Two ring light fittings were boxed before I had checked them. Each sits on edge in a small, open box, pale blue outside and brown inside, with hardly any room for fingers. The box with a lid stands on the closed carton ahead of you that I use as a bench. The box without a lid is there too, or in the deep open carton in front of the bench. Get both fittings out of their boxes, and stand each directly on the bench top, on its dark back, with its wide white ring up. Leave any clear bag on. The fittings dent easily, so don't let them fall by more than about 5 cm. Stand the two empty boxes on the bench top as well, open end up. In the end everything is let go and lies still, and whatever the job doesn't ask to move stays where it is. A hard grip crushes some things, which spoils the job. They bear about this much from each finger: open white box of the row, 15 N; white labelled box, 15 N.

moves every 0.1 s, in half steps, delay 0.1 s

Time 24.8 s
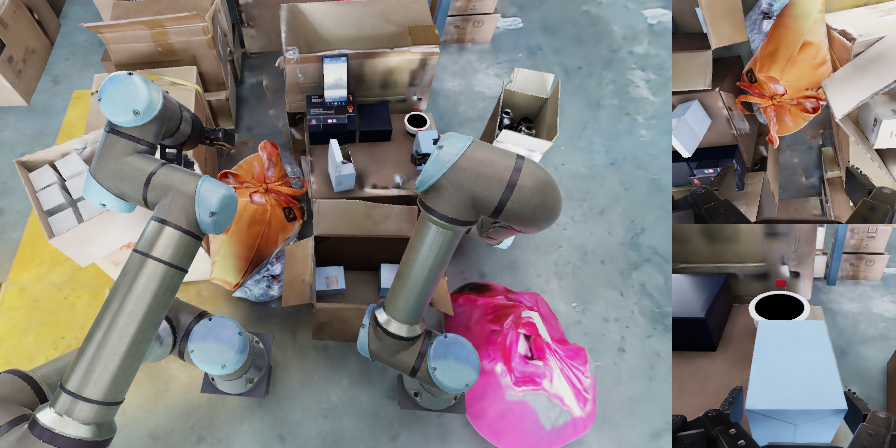C560 R578752460494562578600500507084 L433669395504587549400500506088

R500498498492500499500
R500496498482500498500
R500488498460500497500
R500484498446500495500
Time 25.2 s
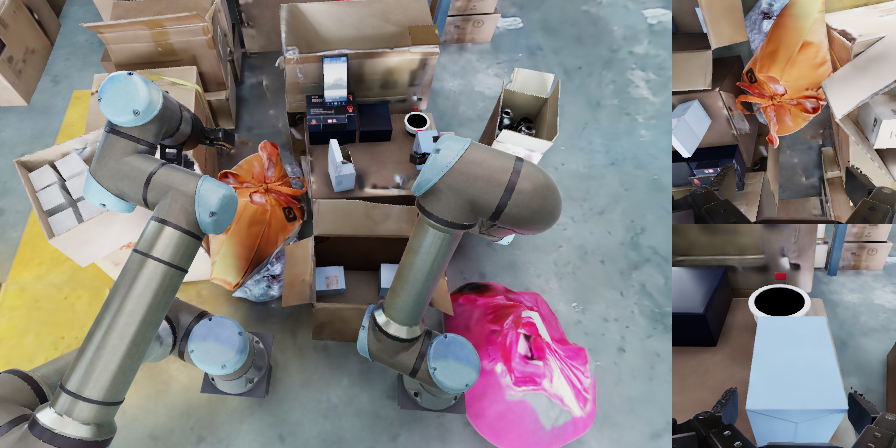C560 R578753459494568573600501507088 L433669395504587549400500506088

R502476498426500493500
R502478498418500494500
R502480502412500493500
R500484502438500494500
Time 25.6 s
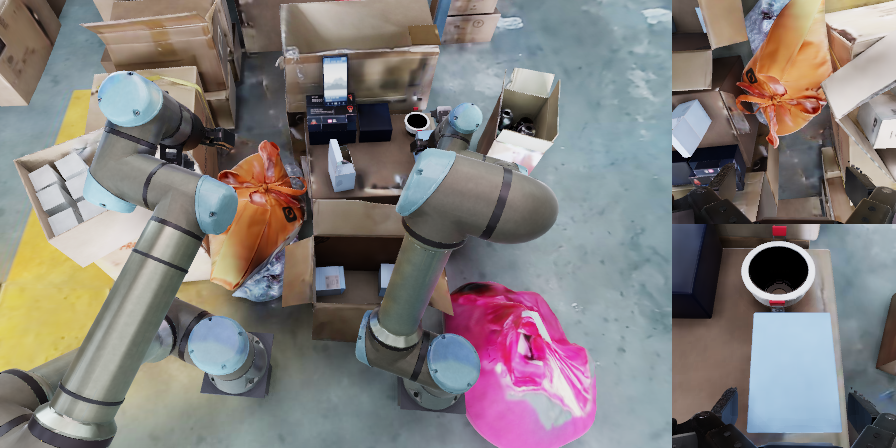C560 R578750459497593536600500507088 L433669395504587549400500506088

R499490504434500494500
R499496508426500495500
R498494518408500492500
R498502516418500494500
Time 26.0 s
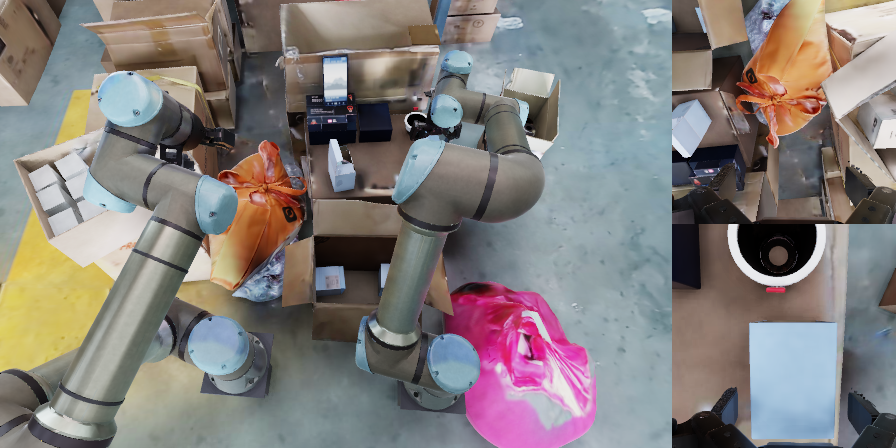C560 R578748460501599490600500507088 L433669395504587549400500506088

R498502516428500495500
R500502512448500497500
R499502510464500497500
R499502504484500498500
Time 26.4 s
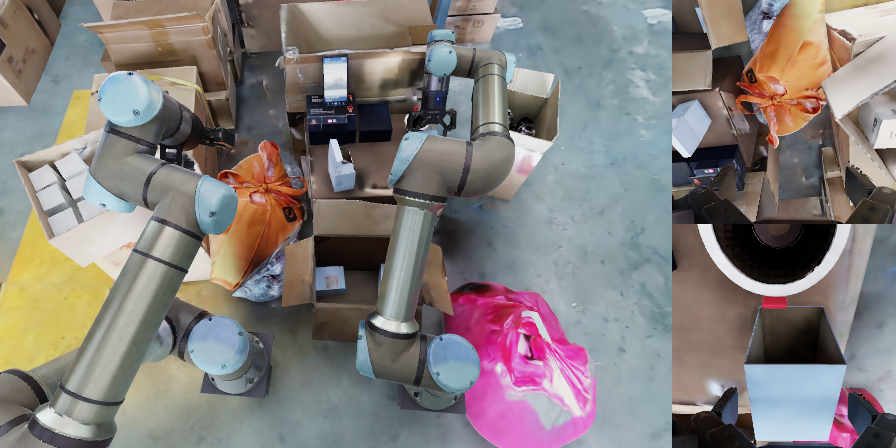C560 R578748462503586450600500507088 L433669395504587549400500506088

R499502504
hold
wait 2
R500506498
R501512494500498500500
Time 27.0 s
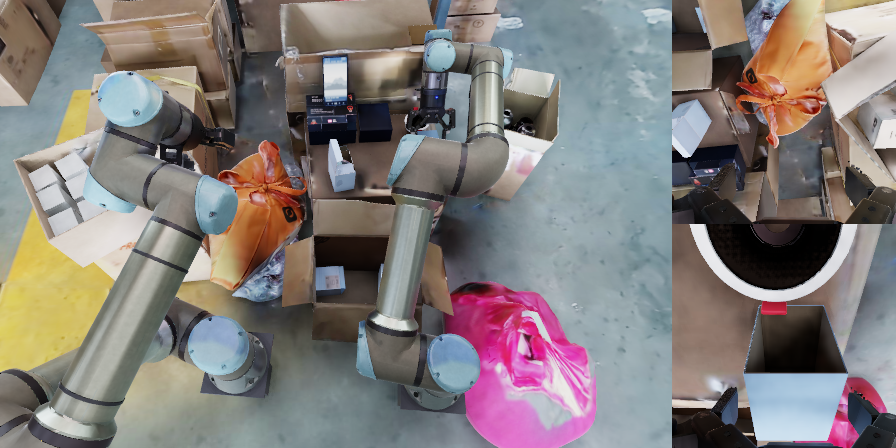C560 R577748463504584446600500507088 L433669395504587549400500506088

R501514492
R503508494
R501502496500498500477
R500500498500498500477
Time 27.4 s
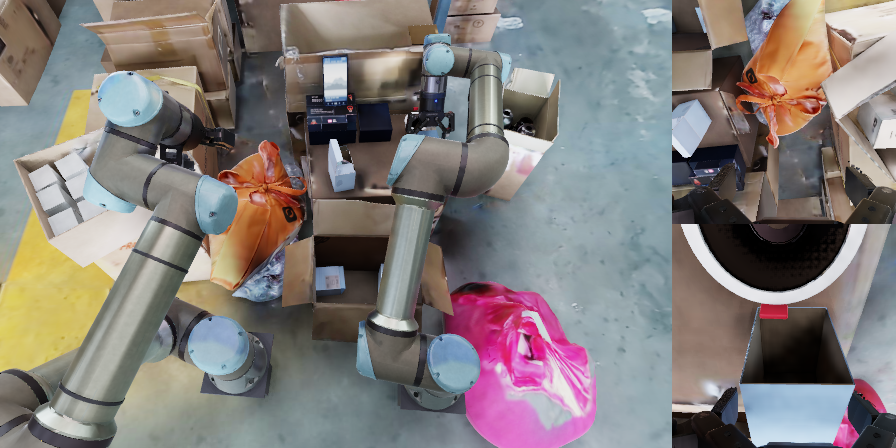C560 R578751462504584445600500508087 L433669395504587549400500506088

R500496500502498500479
R500496500
R500496500
R500496500
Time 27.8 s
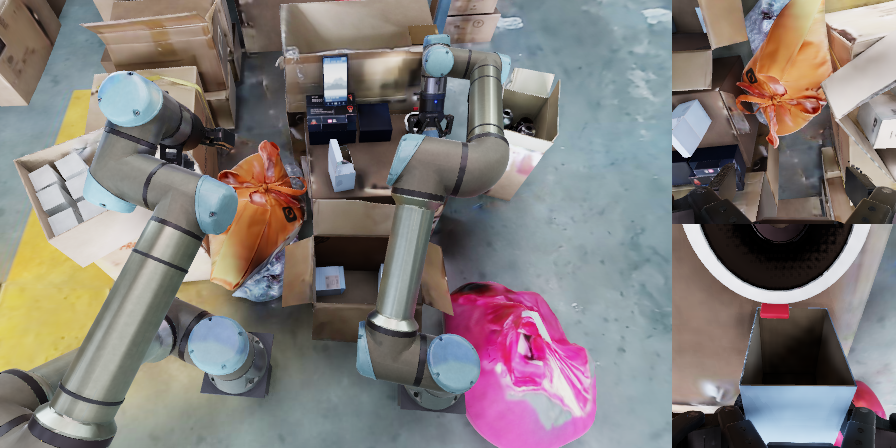C560 R578751462505584446600500509066 L433669395504587549400500506088

hold
R500492498510500501500
R501488494520500503500
R502480488540502503500
R504476486556502505500
